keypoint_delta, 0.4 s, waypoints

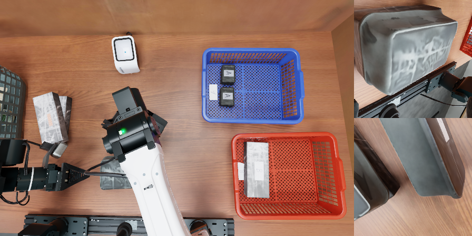R -122 541 8, -20 98 -4, 50 14 85, 96. L -310 537 -101, 71 70 -7, 70 -69 17, 86. Camera 699, -4 99 13, 100 4 0

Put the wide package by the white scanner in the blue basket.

R443522492604541538497461577 L503503500505496496499502490
